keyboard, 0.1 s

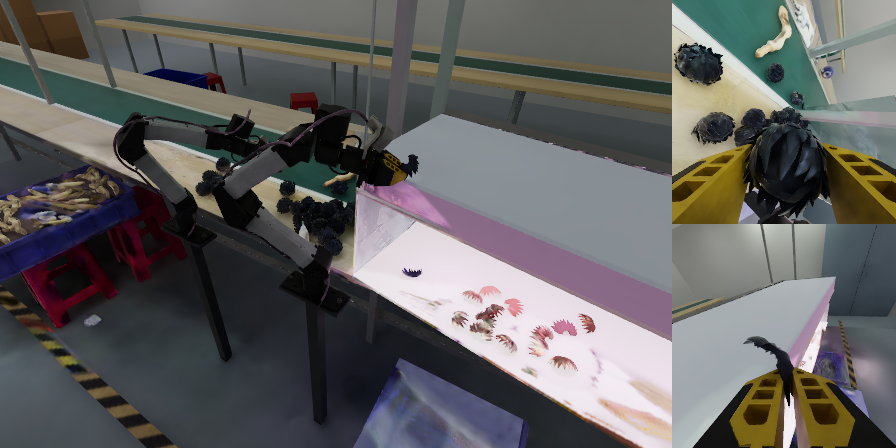R 145 390 705, 96 20 -22, -24 9 -97, 6. L -209 620 1202, 80 53 27, 56 -82 -5, 62. Camera 825, 0 60 80, 100 0 0

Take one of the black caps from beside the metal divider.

R> d1 r4 w18 k2 q5 j1 x4 L> a8 r1 w9 k3 q2 l2 x11
